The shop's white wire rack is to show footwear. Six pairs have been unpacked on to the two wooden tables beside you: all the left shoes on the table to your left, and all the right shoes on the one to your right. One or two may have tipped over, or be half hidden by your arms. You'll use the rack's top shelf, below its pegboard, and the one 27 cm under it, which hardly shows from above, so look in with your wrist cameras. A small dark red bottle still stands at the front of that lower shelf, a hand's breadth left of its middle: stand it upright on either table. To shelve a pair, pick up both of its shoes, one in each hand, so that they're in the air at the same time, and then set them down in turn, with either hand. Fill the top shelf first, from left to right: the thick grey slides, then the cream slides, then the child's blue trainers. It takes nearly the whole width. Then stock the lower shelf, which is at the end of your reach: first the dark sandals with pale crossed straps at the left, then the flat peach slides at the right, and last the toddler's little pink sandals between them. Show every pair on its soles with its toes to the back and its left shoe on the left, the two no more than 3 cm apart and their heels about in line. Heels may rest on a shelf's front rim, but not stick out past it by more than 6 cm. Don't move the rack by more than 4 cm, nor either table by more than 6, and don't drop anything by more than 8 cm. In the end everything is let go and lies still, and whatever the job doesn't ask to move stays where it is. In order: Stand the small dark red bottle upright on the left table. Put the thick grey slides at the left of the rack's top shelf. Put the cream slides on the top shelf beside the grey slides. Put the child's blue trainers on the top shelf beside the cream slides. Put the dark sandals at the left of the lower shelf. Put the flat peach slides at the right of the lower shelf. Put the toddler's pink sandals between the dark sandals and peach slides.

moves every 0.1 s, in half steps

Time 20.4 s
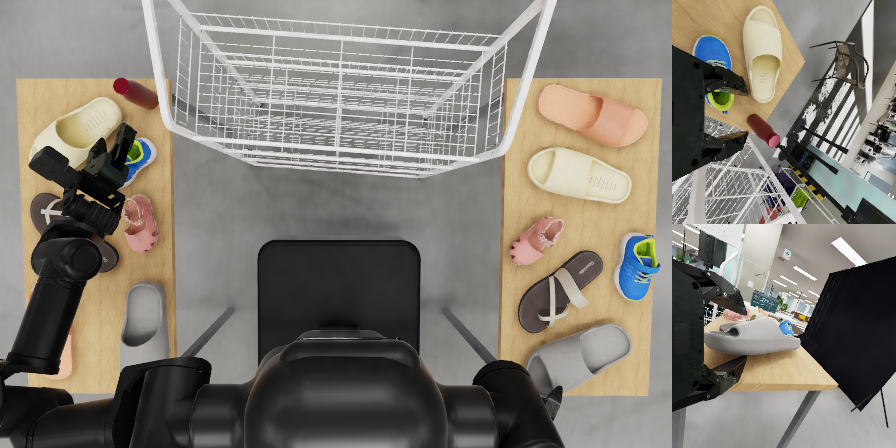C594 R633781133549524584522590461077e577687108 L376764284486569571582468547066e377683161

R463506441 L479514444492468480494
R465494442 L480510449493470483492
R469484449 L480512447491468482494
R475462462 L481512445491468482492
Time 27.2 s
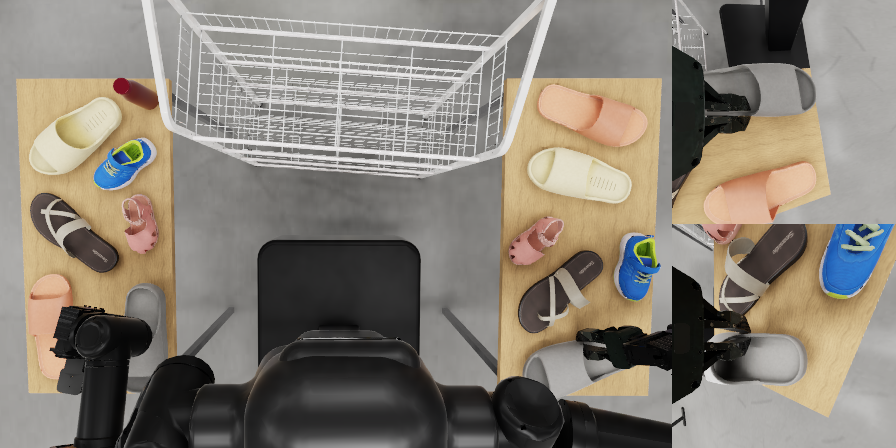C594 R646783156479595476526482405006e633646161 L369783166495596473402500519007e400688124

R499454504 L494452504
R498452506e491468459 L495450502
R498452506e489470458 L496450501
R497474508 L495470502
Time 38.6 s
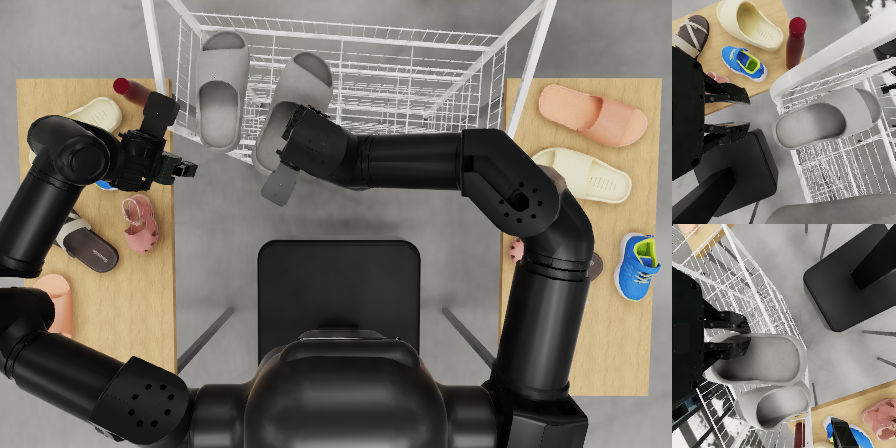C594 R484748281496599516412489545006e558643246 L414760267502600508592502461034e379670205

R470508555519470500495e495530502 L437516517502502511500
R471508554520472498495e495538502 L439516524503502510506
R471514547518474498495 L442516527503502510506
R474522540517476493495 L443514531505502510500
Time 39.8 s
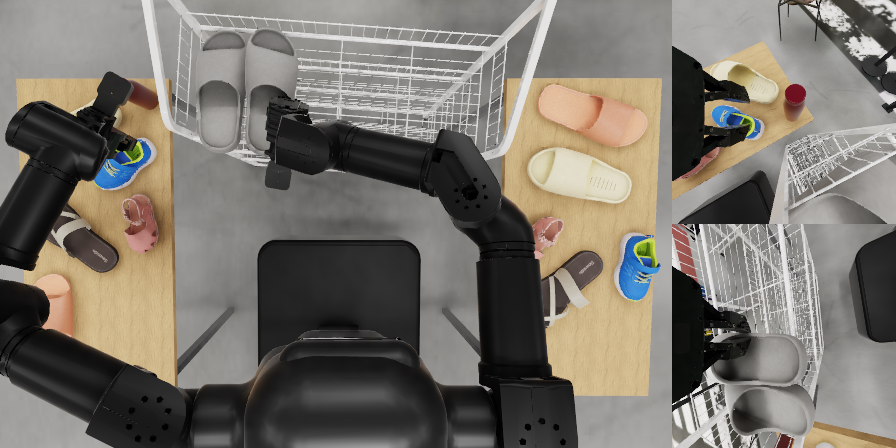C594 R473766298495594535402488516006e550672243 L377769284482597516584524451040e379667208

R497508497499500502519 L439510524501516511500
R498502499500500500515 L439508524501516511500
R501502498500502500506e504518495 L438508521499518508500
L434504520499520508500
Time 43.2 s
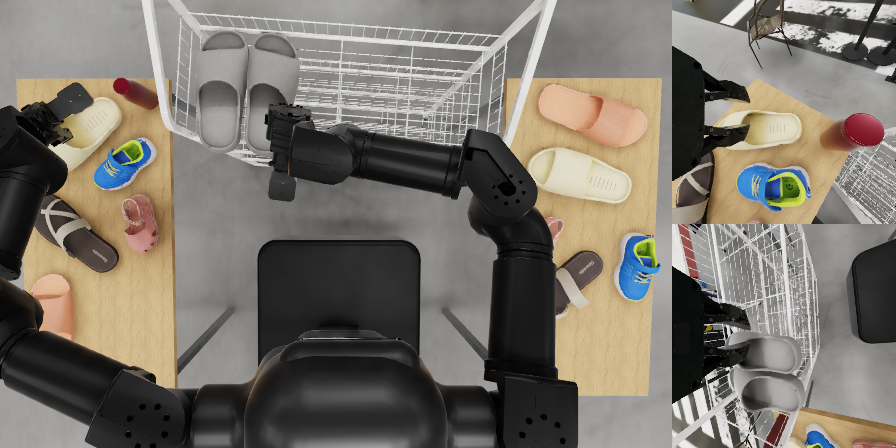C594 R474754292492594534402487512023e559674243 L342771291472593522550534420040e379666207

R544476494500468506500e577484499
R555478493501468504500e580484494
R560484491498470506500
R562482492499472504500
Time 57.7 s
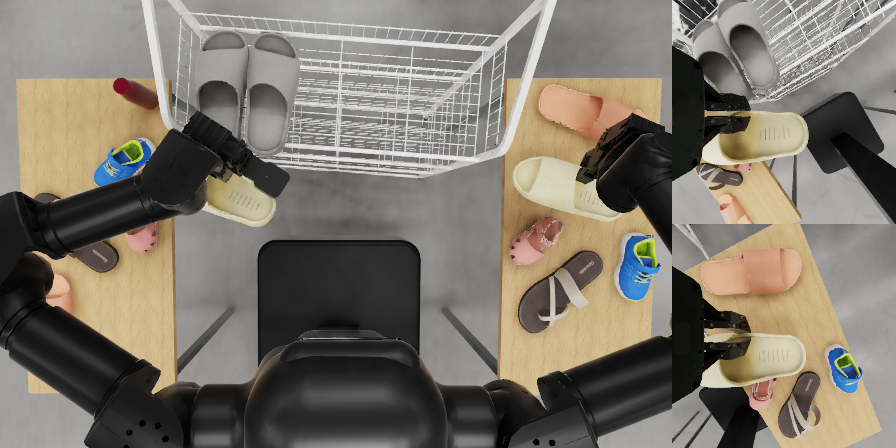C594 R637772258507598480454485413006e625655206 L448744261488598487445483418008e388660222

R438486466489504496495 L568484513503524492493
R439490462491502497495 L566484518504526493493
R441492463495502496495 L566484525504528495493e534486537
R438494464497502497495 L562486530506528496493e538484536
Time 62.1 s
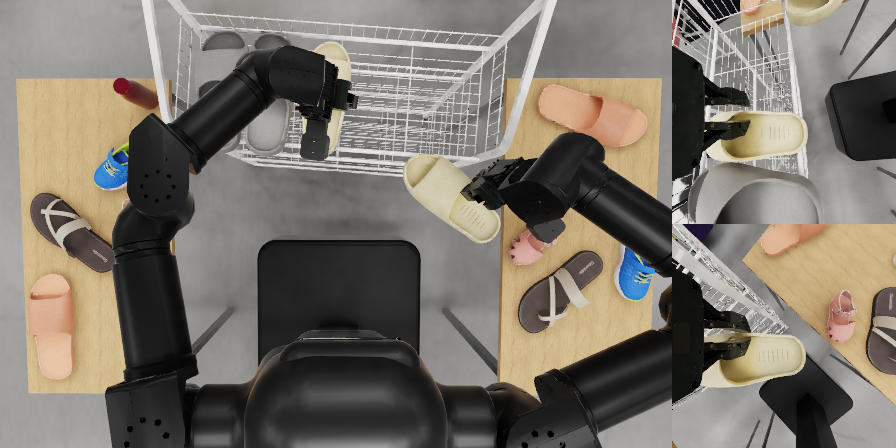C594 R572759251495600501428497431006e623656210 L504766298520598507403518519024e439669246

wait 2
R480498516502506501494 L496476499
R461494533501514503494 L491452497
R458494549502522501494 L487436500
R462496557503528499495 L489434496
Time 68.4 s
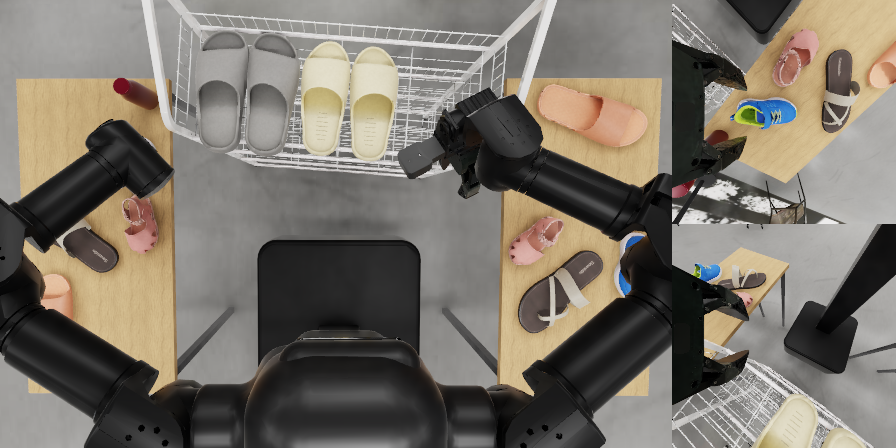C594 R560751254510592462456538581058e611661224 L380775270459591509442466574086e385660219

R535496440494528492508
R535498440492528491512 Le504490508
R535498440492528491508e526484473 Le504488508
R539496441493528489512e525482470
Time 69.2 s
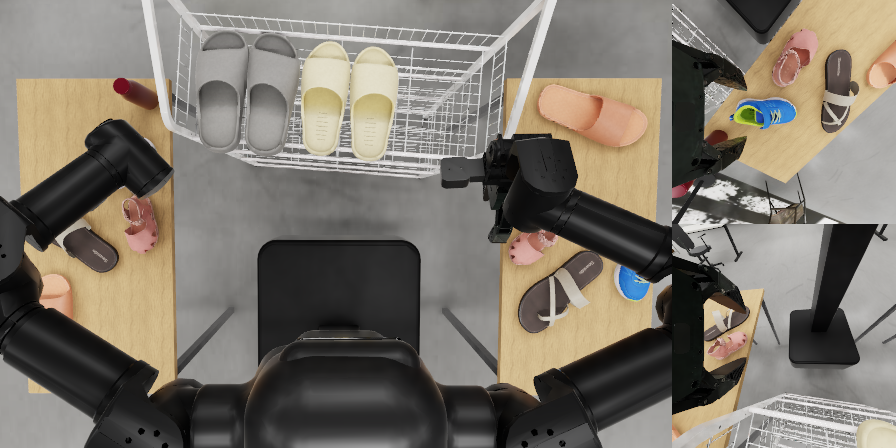C594 R579749232503587450506550587084e623658209 L379775270459591509442466574086e386659220

R553504482494534485500
R558508492496536486500
R562510498497536484500
R564512503499536485500
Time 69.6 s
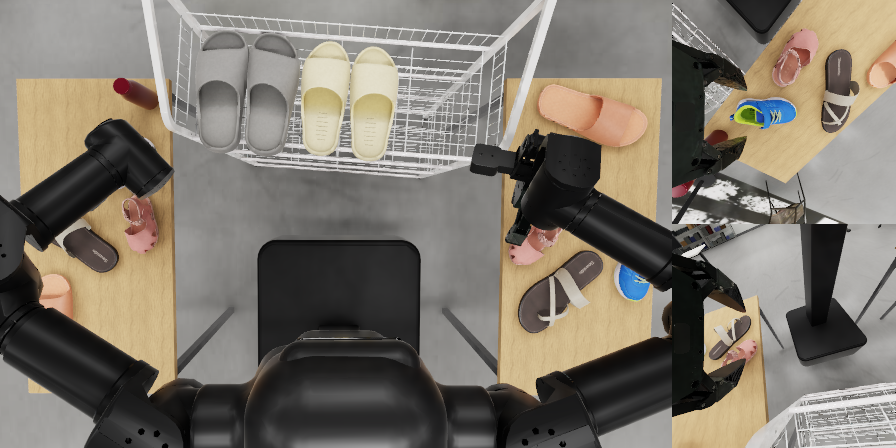C594 R592751230499585448533549580086e626658205 L379775270459591509442466574086e386659220

R566512506498536487500
R568514506498536487500
R566518506498534487500
R564522503499532485500
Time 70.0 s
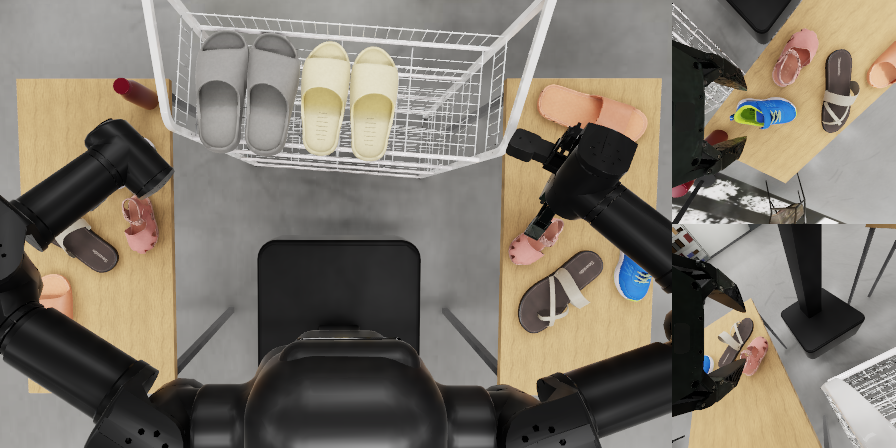C594 R605754231494585448556546569086e627659203 L379775270459591509442466574086e386659220

R564524503499530485500
R563526501496528486500
R561530500497526484500 Le504492506
R560532497499524485500 Le504490506
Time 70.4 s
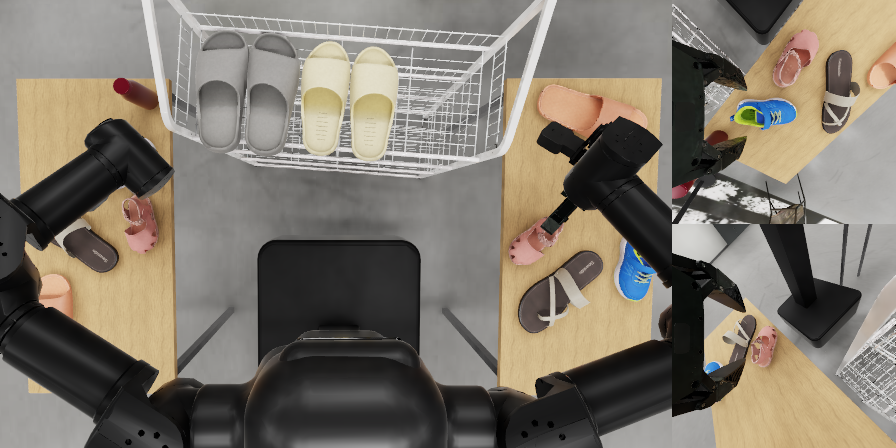C594 R619760231493585448573540555086e626661203 L380775270459591509442466574086e386658221

R559530495498522487500
R561528494498522487500
R559528495499522485500
R560526491501522485500
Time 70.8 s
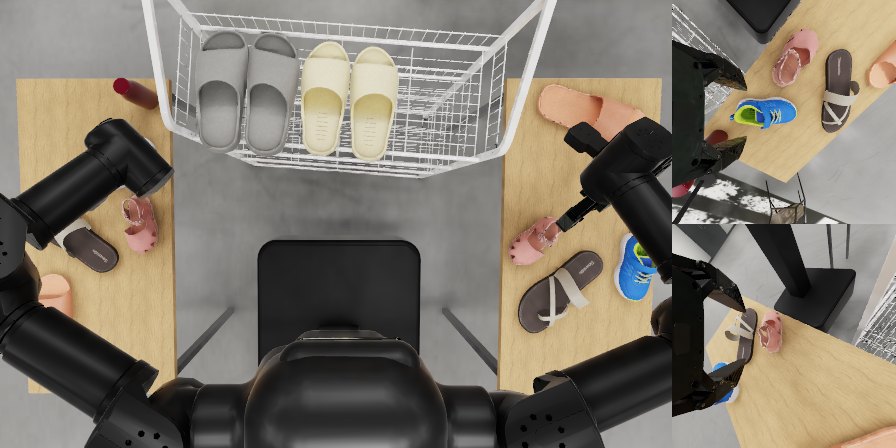C594 R630765230494585448584533544086e625664204 L379775270459591509442466574086e386658221

R561526489502522488500
R563524488502522488500
R562522485503520486500
R560520485504518489500
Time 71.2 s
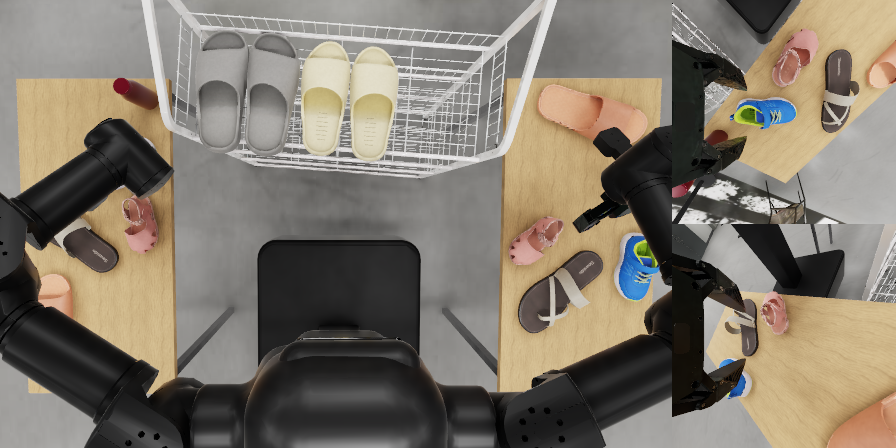C594 R645771227494587451593523529086e625667203 L379775270459591509442466574086e386657221

R561518483506520489500
R562516479508520488500
R563514477508520490500
R563510475508520490500
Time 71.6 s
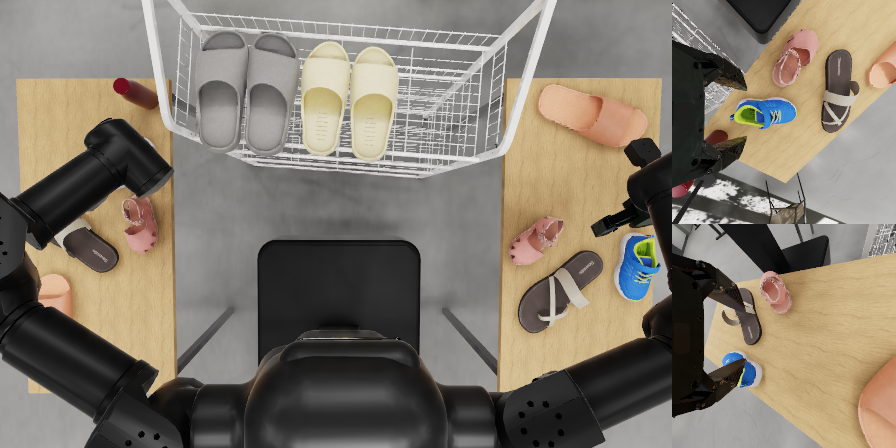C594 R658774223494590457598514517086e625668201 L379775270459591509442466574086e386657221

R563510475508518488500
R564506473510518491500
R562506473511518491500
R560502472511518491500
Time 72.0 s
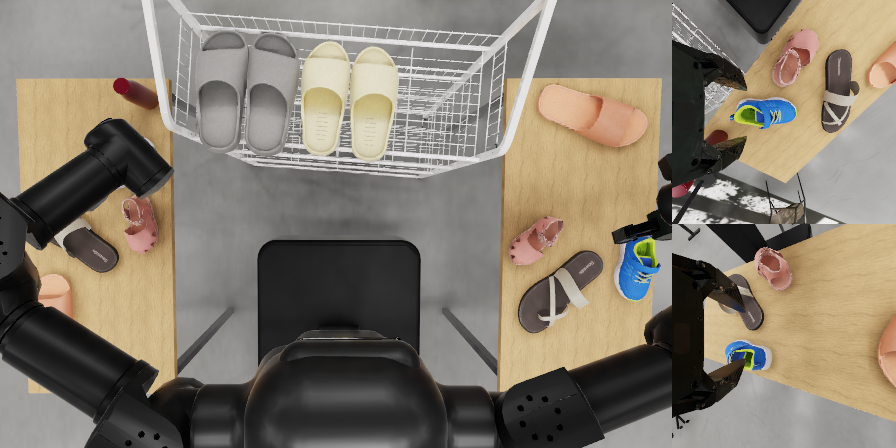C594 R671775218495594465600507505086e627669198 L379775270459591509442466574086e386657221

R548500476509514492500
R537500483508510494500
R518500491505506498500
R518498491503504497500
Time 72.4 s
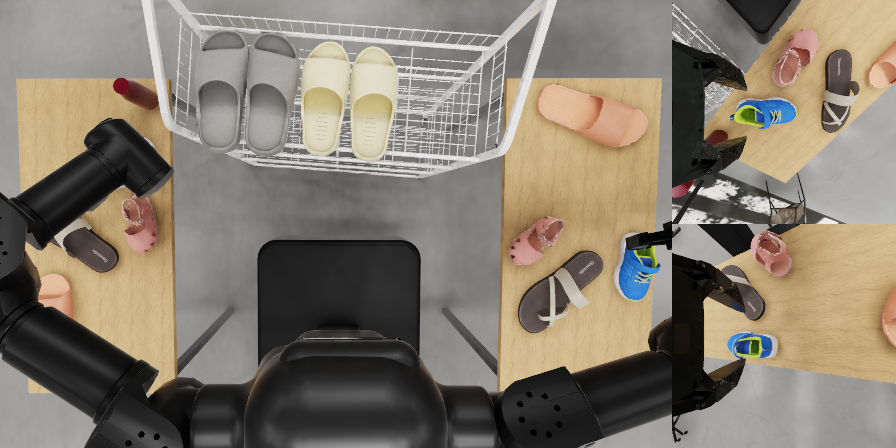C594 R677775215497595470600503499086e628668195 L379775270459591509442466574086e386657221

R517500493505504498500
R521498488505506498500
R516498491503504497500
R513500494503504497500
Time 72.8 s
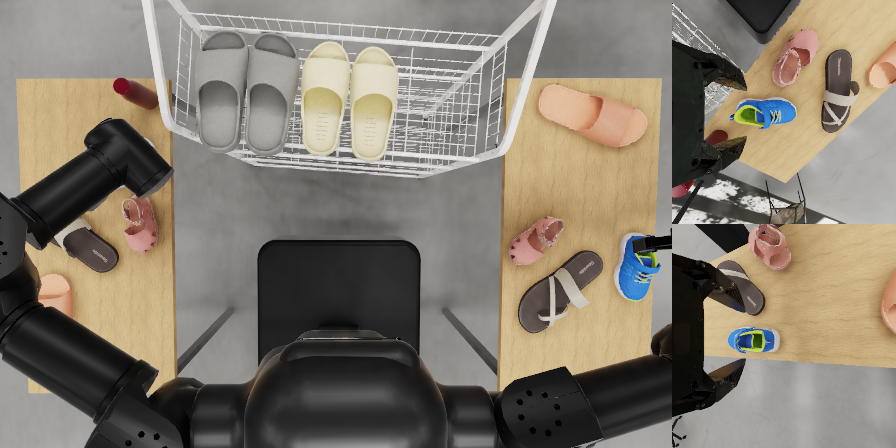C594 R681775213498596473600501495086e629667193 L379775270459591509442466574086e386657221

R510502495
R513500494503504499500
R511500493503504497500
R505500498
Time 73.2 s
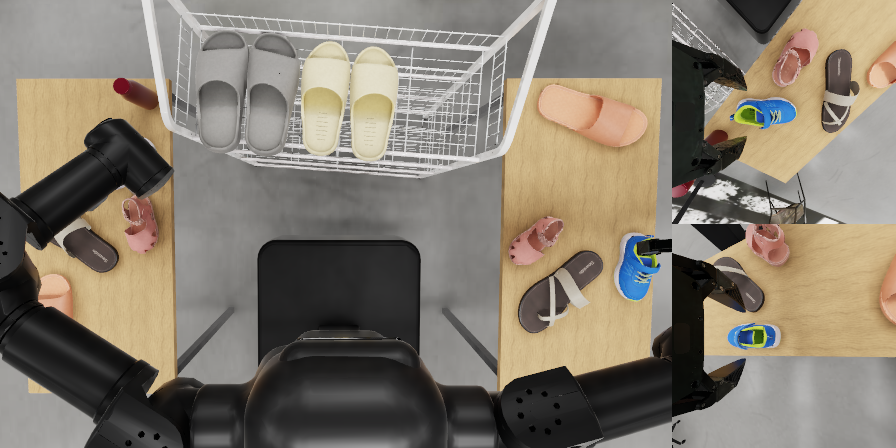C594 R684775212499597475600500493086e629667192 L379775270459591509442466574086e386657221

hold
R497502503
R497502503
R497502503
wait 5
R499518496 L494518500
R499536489 L485534499500498500500
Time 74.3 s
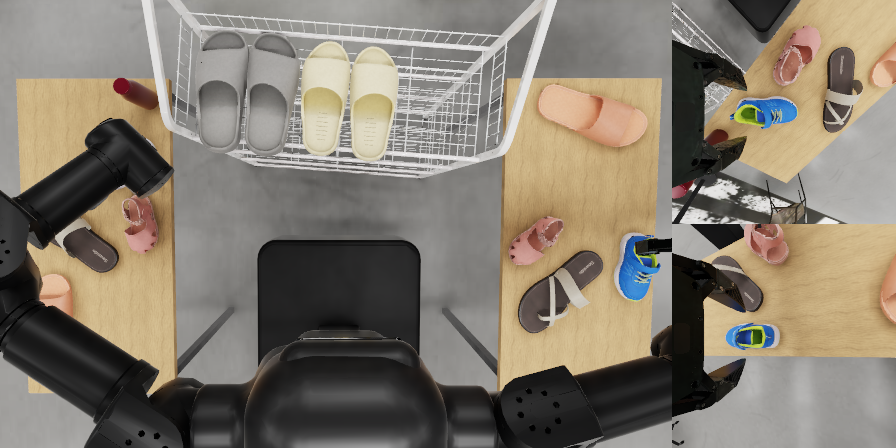C594 R683777212498597476600500493086e628668193 L379777270459591510442466573086e387658222

R500546483 L479544495
R503546480498498499500 L477544500
R501538484 L481538500
R503532484 L484532499
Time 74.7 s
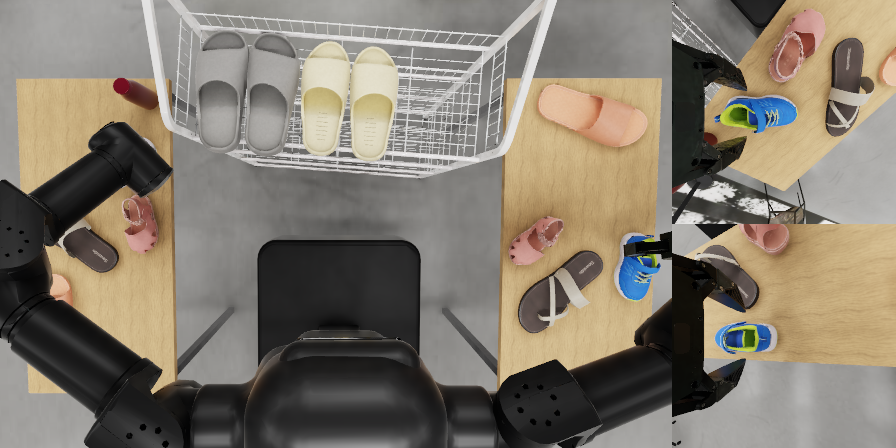C594 R683786210499597475600500494086e626674195 L375785271459591509441466573086e389663223

R505524487 L487526500
R502520488 L488522498
R503510492500502500460 L492512497500498500460
R501504496500502500460 L497504497500498500460
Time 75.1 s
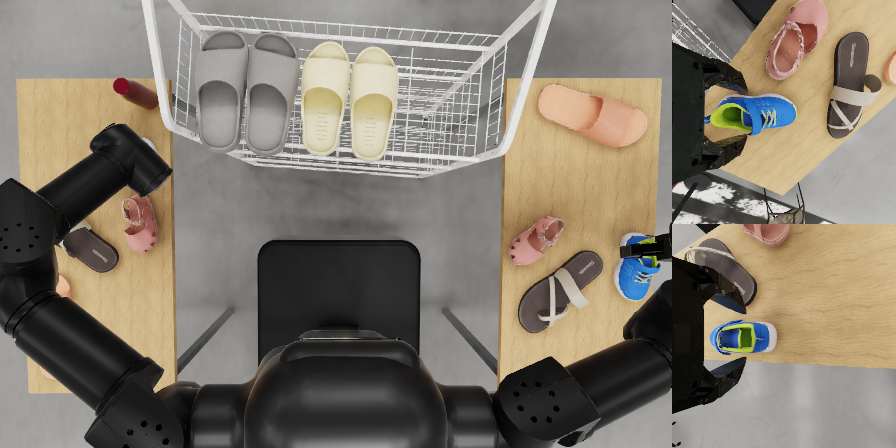C594 R683789208499597475600500494073e624678197 L373789271459591509441466573070e390665223

R503500497500500500460 L500500500500500500460
R501500498500500500470 L499500502500500500473
R501500498500500500484 L500500500500500500474
R501500498500500500485 L500500500500500500474
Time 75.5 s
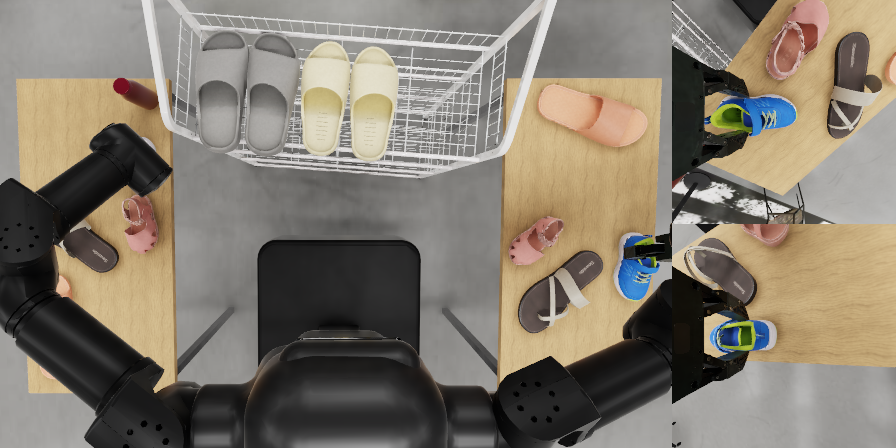C594 R683789208499597475600500494050e624677196 L373789271459591509440466573061e390664223

R501500498500500500485
hold
R501484498 L501486498
R501468498 L501470498
R501456503 L499456502
R497454508 L499452502
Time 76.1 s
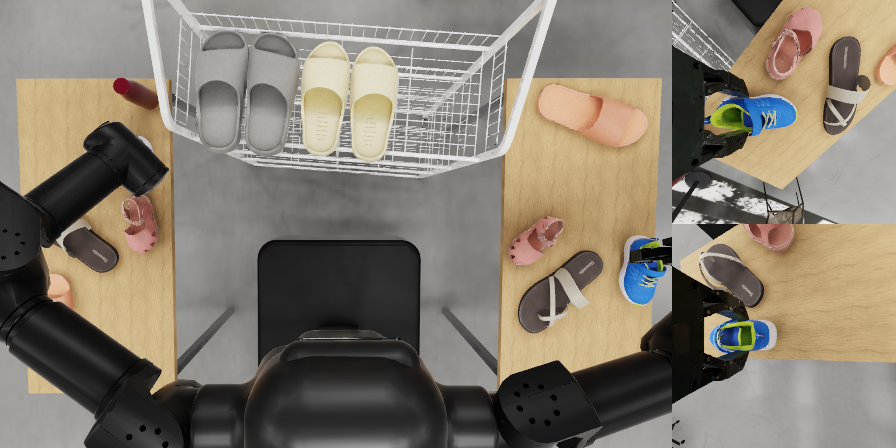C594 R683784207499597474600499494050e627672193 L373784271459591509441466573061e388662222

R497452508 L500452500
R500452506 L500452500
R499472508 L500472500
R499490508 L500492500
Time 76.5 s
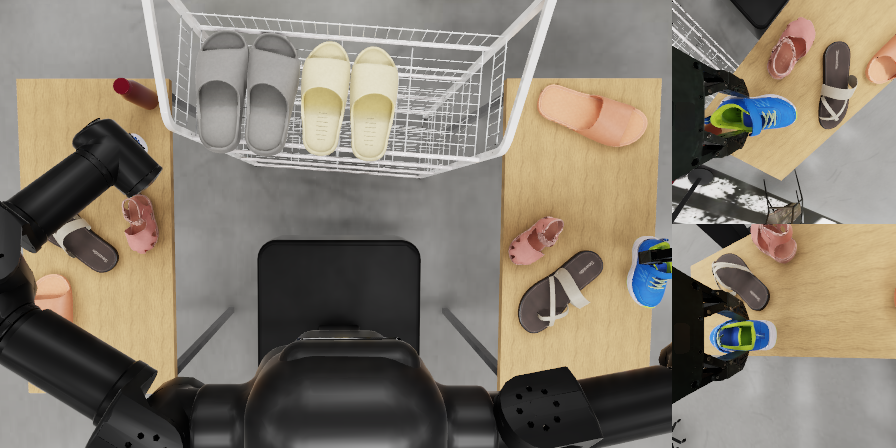C594 R683776207499597475600500494050e630665188 L374775271459591509440466573061e385657220

R498498506
hold
hold
hold
hold
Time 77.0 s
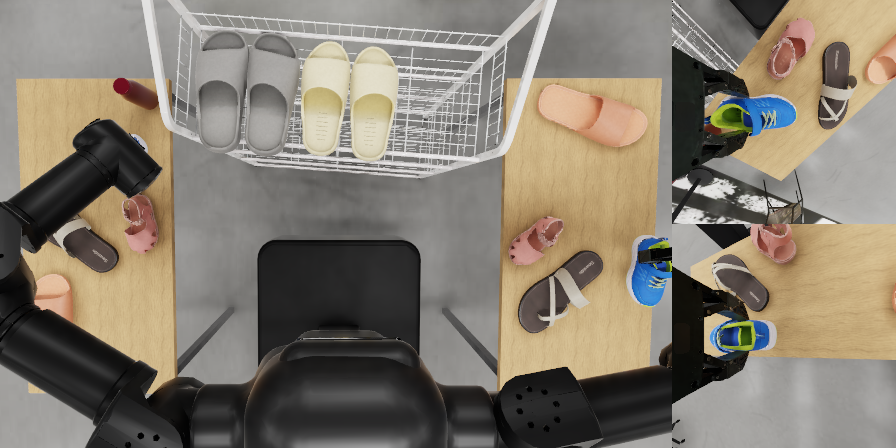C594 R683776208499597475600500494050e630666189 L373775271459591509441466573061e385657220

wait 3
R484504516495492502490
R467510533490484505490
R447516550489480509490
R447510550487480508490
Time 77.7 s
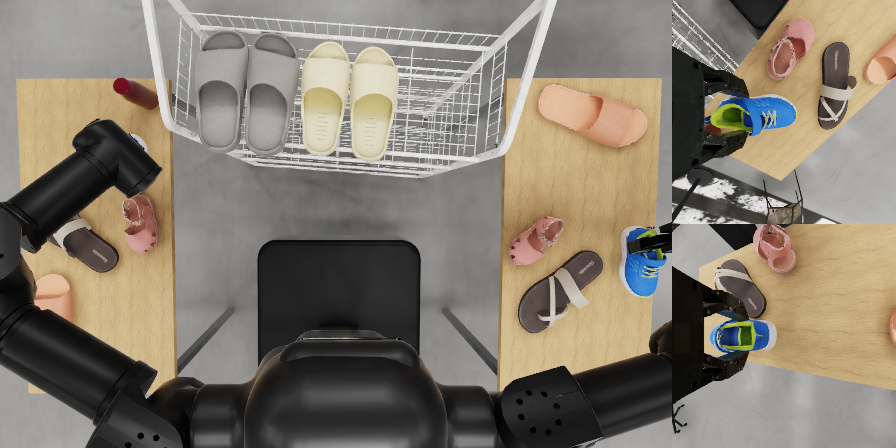C594 R676777215499595468600503505050e628668195 L373775271459591509440466573061e385657220

R448504548487478506490
R446500547489476507490
R445494544490476509490
R443492544492474512490
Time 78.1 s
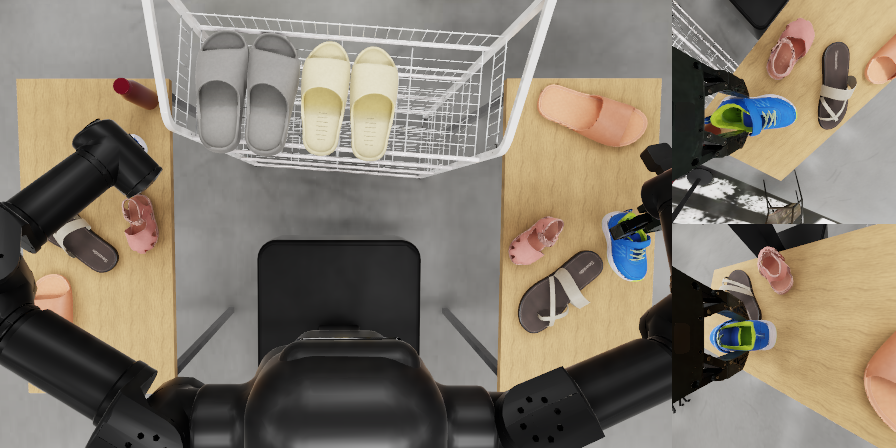C594 R667776223500592461598509519050e625670200 L373775271459591509440466573061e385657220

R441490541492474512490
R442486539494472511490
R440484539494472511490
R440482534494472513490
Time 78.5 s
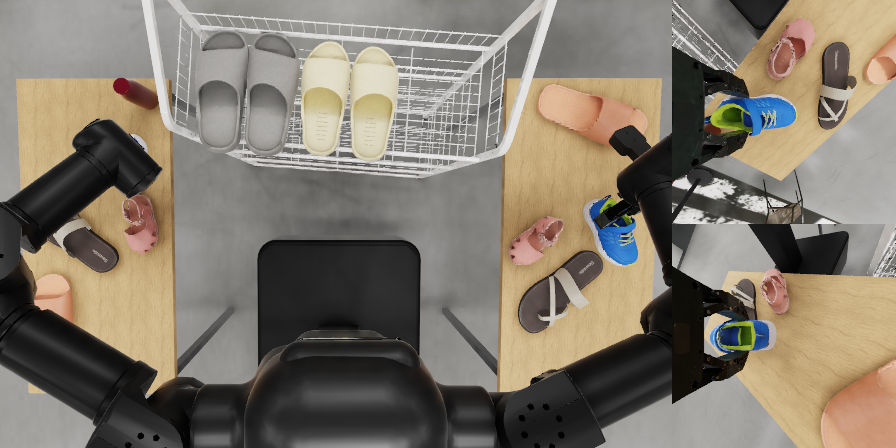C594 R654773232501590456590518539050e624668204 L373775271459591509440466573061e385657220

R440480532495472513490
R438478532495470513490
R440476526496470511490
R439474524498470512490e504494495
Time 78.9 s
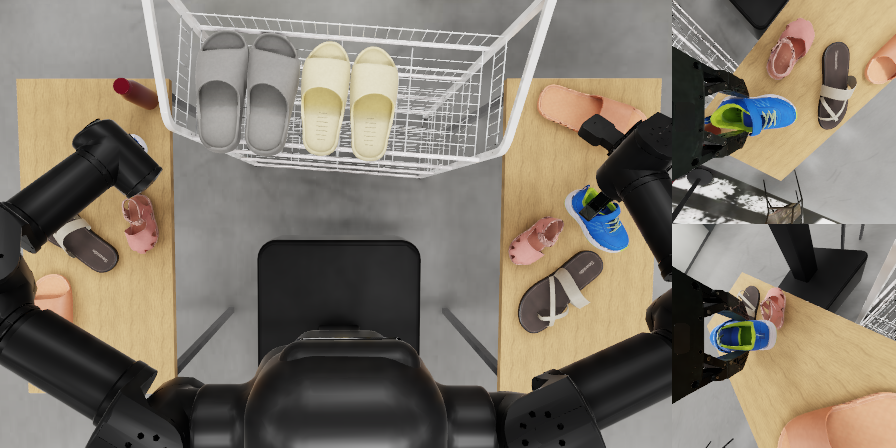C594 R642768238503588453578527556050e625665205 L373775271459591509440466573061e385657220

R438472521498470512490e508492490 L514480496500492500490
R437474518500472513490 L527460495501486498490
R435472516502470513490 L539448498499484496490
R439470511502470513490 L539446490498480495490
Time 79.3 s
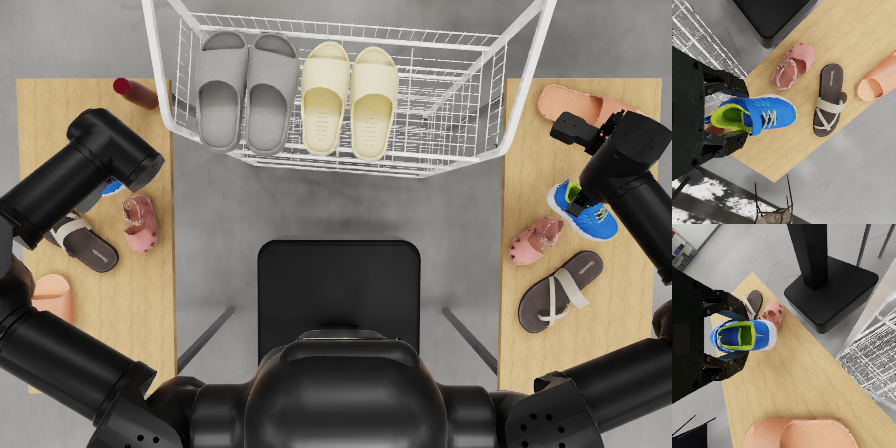C594 R630762242505589455562532571050e626663203 L379767267460592502432469566061e385655220

R437470506502470513490 L544450488497480490490
R437470504502468511490 L547456486498480489490
R434476501503466510490 L546460482498478487490
R431480498503466510490 L549464481498476487490e500474500
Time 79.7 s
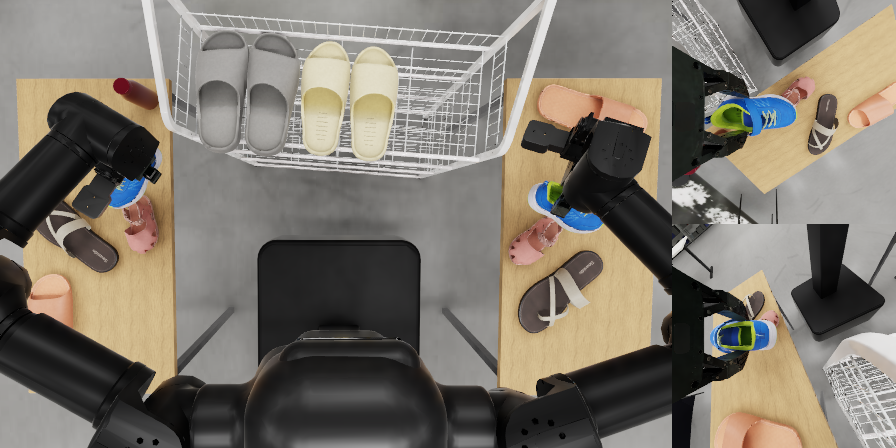C594 R617756243509591459541534584050e627660201 L391759262470595494419478555060e385652220

R429486492501464509490 L551466481498474487490e501472503
R429490491499462508490 L550468483498476489490
R429492486499462508490 L553470488498474489490
R429492484501462509490 L554470491498472487490
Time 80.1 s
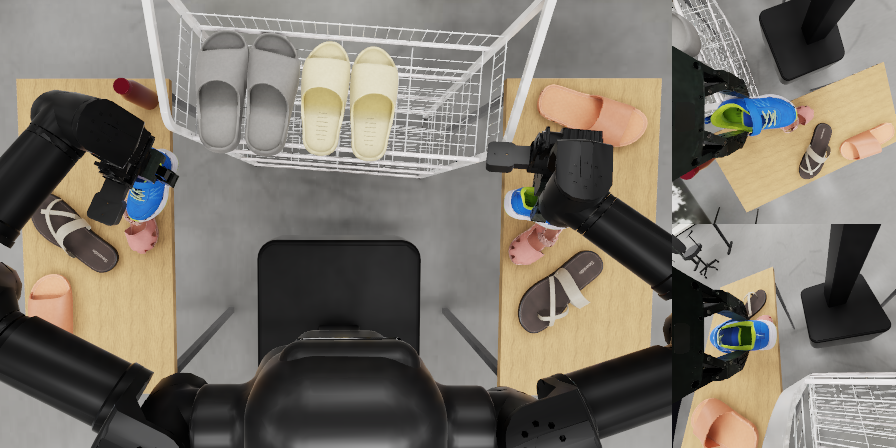C594 R605754242514592462519535592050e627659201 L401753258480597487410487541060e385648220

R428494482501462509490 L556472498500472487490
R428496482501462509490 L558474499499472489490
R427498486501460511490 L559478501497470490490
R431500487500460513490 L562482504497470490490
